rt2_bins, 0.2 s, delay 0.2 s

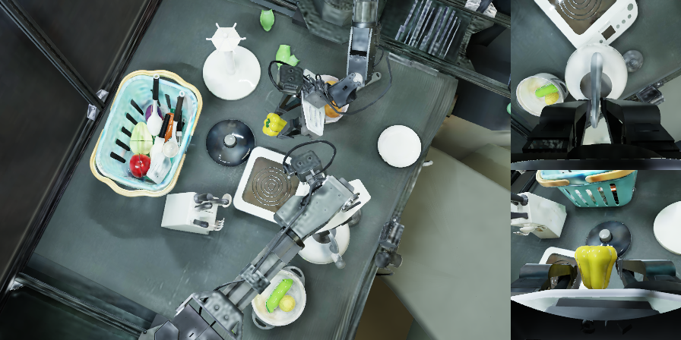R 5 -99 124, 56 49 -67, 38 -87 -32, 47. L -166 75 200, -6 8 -100, -60 -80 -3, 9. Camera -101 236 1280, 10 -19 -98, -91 -40 -1

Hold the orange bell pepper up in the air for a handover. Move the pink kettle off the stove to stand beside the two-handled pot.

0 117 134 132 132 121 141 248 115 136 115 129 128 136 255
